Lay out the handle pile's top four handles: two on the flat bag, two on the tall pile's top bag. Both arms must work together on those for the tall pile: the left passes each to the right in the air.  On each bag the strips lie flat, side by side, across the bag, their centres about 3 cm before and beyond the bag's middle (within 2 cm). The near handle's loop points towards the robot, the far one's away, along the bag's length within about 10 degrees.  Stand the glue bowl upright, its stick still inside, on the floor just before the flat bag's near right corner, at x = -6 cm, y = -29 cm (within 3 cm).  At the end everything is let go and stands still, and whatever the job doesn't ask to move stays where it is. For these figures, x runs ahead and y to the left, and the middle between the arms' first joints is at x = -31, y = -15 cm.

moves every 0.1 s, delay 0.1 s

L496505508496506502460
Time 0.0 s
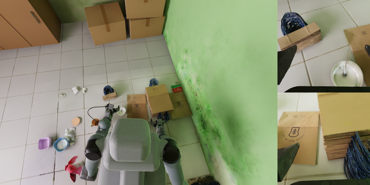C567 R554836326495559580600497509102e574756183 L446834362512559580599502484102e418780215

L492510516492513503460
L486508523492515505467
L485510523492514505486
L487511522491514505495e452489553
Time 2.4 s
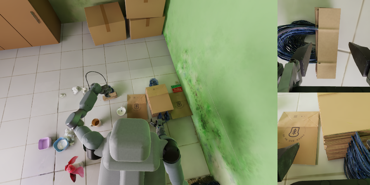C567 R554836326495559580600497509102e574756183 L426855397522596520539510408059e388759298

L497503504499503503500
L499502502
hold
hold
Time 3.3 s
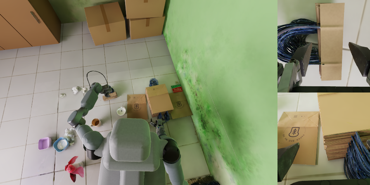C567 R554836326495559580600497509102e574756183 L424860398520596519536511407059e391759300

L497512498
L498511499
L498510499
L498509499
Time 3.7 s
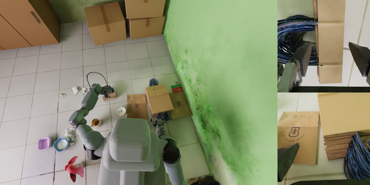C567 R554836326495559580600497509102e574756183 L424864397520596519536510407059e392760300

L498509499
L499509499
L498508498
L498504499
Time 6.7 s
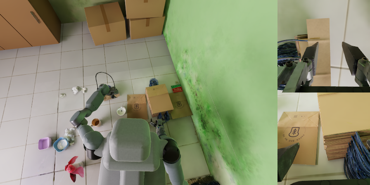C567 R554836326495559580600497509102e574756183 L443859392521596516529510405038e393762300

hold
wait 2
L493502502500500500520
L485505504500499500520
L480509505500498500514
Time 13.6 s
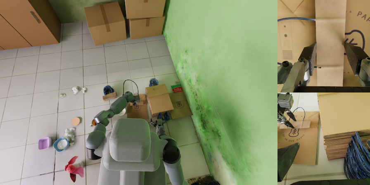C567 R554836326495559580600497509102e574756183 L504885379526596509507508401044e433778306

L501509499
L500505499
L499502499e497498503
Le496497503
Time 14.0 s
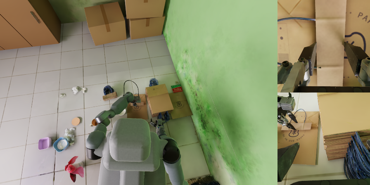C567 R554836326495559580600497509102e574756183 L505887378526596509507507401044e434778306

L497500502
L498500502
hold
hold
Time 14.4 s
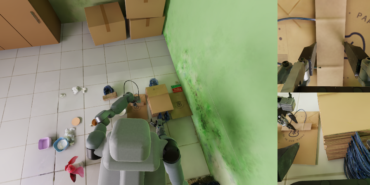C567 R554836326495559580600497509102e574756183 L504887378526596509507508401044e434777306

hold
L500500500500501500515
L500500500500501500515
L500500500500500500511
hold
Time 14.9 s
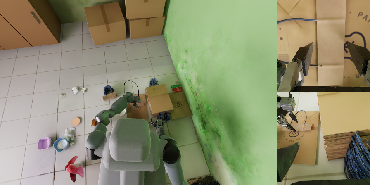C567 R554836326495559580600497509102e574756183 L504887378526596509506508400057e433777307

hold
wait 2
L498486500
L496473501
L491459504501499501500
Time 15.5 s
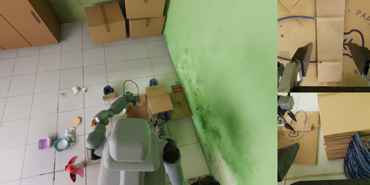C567 R554836326495559580600497509102e574756183 L502882378525597509507507400057e429776307

L487451506501498502500
L479452510502498503500
L472456511502497504500
L468470510501497505500
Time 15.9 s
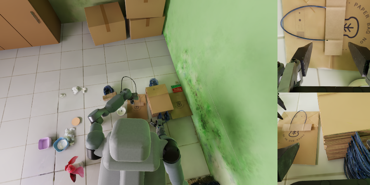C567 R554836326495559580600497509102e574756183 L491864381519598510512508401057e419772308

L470482510501497505500
L469488508500496505500e494503493
L482493504500498503500e500508491
L483497505500497502500
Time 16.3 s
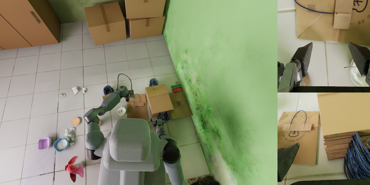C567 R554836326495559580600497509102e574756183 L479859384511599512516510402057e414770307

L474498506500497504500
L465498509500495505500
L479499505500496503500
L481500504499497503500
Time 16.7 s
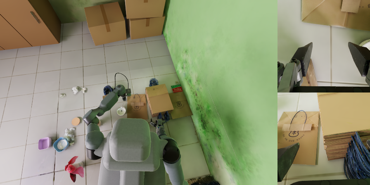C567 R554836326495559580600497509102e574756183 L468858387505599512520511403057e412771305

L473500506499496504500
L464499510500495505500
L477499506500497503500
L478500505499497503500
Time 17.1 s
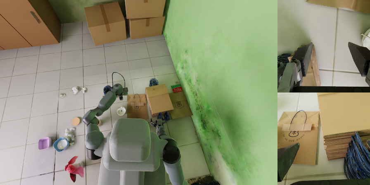C567 R554836326495559580600497509102e574756183 L457858389498599511524512404057e411771305

L472498508499496505500
L463499511499495506500
L479500506500496503500
L477500506500497503500
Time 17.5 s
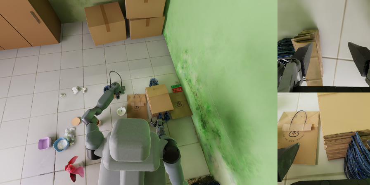C567 R554836326495559580600497509102e574756183 L446858392491599511528513405057e410769306

L472501506499496504500
L464501509499495506500
L477500507499497504500
L480506505499498503500
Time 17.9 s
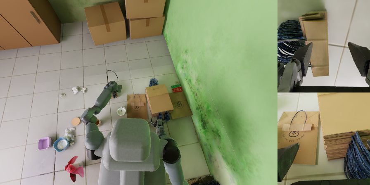C567 R554836326495559580600497509102e574756183 L435858394485599509532513406057e409768307

L477510505499497503500
L475510505499497503500
L481507505499498503500
L490504504e507503501
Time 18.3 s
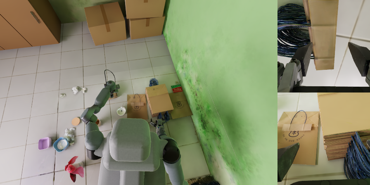C567 R554836326495559580600497509102e574756183 L426861395481598506535513407057e410767308

L495506503e508506499
L498510500
L496511499
L497509500
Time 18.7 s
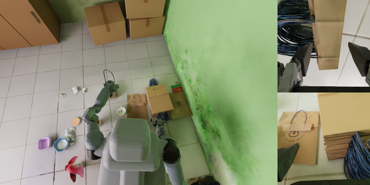C567 R554836326495559580600497509102e574756183 L424864397480598507535514407057e412768309

L499508500
L499508500500499500500
L498508500
L499507499
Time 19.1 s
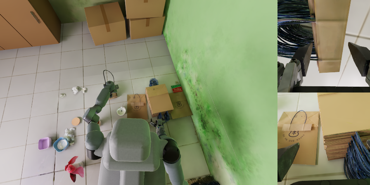C567 R554836326495559580600497509102e574756183 L423867397480598507535514407057e414769309

L500504499e507505498
L501502500e506505498
L503502498
L501501498
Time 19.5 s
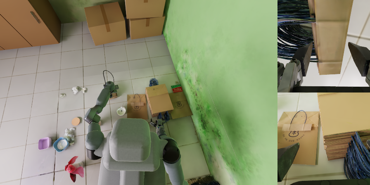C567 R554836326495559580600497509102e574756183 L423868397480598507535514408057e415770308

hold
hold
hold
L500500500500500500480
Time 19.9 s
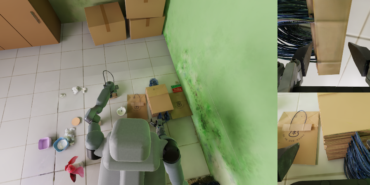C567 R554836326495559580600497509102e574756183 L423868397480598507536514408057e415770308

L500500500500500500480
L500500500500500500486
L500500500500500500494
L500500500500500500494
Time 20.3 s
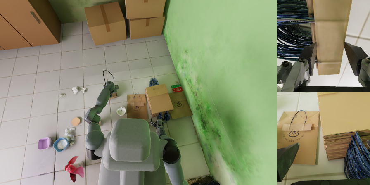C567 R554836326495559580600497509102e574756183 L423868397480598507536514408044e415770308

L500500500500500500494
L500500500500500500504
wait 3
L503491499500502500500
L505482498500504500500
L510480498500511500500
L515482495500517500500
L518489492501519500500
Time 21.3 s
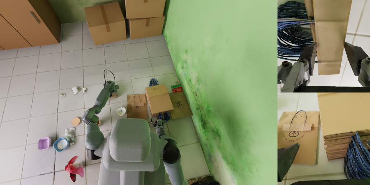C567 R554836326495559580600497509102e574756183 L427861395482598509522513403044e411769306

L518493493501520500500
L517497492500520501500
L517498493500519501500
L517500492500519500500
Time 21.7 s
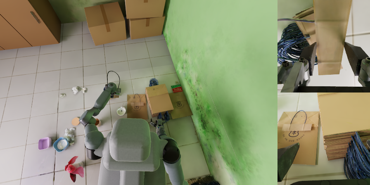C567 R554836326495559580600497509102e574756183 L434859393484598514494513401044e406769303

L516500492500520500500
L516501492500520500500
L517501492500519500500e488491502
L517502492500519500500e488489503
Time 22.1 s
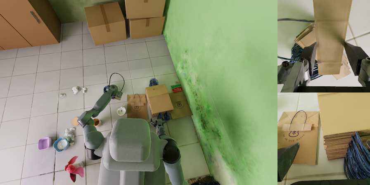C567 R554836326495559580600497509102e574756183 L441860389489598517467513407044e403768302

L515501495501520501500
L517501494500520500500
L516501493500519500500
L515501494501519500500
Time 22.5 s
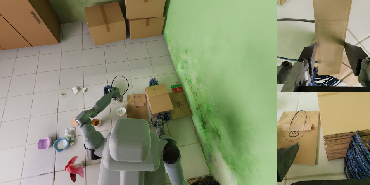C567 R554836326495559580600497509102e574756183 L447860387494598520441513420044e400766302

L516502494501519500500
L516502494500519501500e495492506
L516501494500519501500e496491507
L515501494500520500500
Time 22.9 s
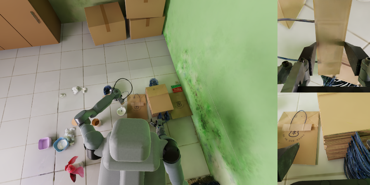C567 R554836326495559580600497509102e574756183 L454861385500598521421512440044e398764303

L515502493500519500500
L515502493500519500500
L517502493500519500500
L515502494501519500500
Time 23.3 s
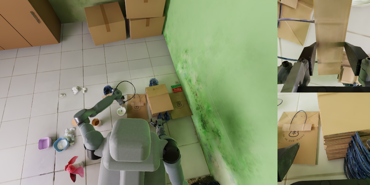C567 R554836326495559580600497509102e574756183 L461862382505598520407512464044e398762305

L515502494501519500500
L515502493500519500500
L516502493500519500500
L516503494500519500500
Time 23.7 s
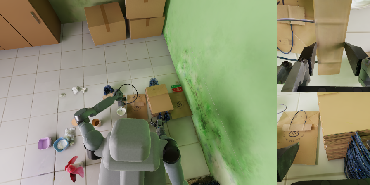C567 R554836326495559580600497509102e574756183 L467863380511598518401513492044e398759307

L516503493500519500500e503485516
L515503493500519501500e503481519
L513503494500519501500
L514504494500519501500
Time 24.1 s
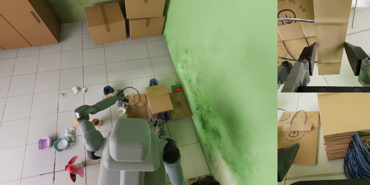C567 R554836326495559580600497509102e574756183 L476865377516598514404512524044e400754314

L514504494500519501500e508483519
L515504493500519500500e509478522
L511503495501519501500
L511505494500519501500
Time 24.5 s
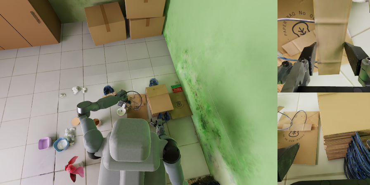C567 R554836326495559580600497509102e574756183 L482866374519598510413512547044e404749320

L514505493500519501500e517482520
L513505494500518501500e520477523
L511506496500519501500
L511508496500519501500
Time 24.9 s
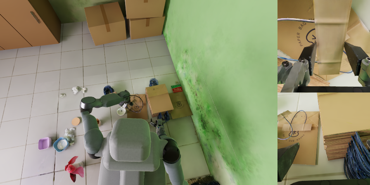C567 R554836326495559580600497509102e574756183 L489868371521598504430512570044e411743327

L512509496501519501500
L512510495501519500500e531481519
L511511495500518501500e534480519
L507513498501519502500
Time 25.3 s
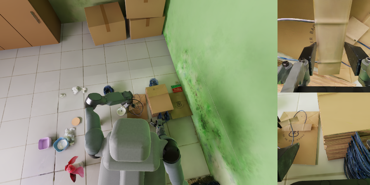C567 R554836326495559580600497509102e574756183 L497872367522598498452512587044e422738333

L510515498501519501500
L509518497500517501500
L508518498500514501500
L504516499500511501500
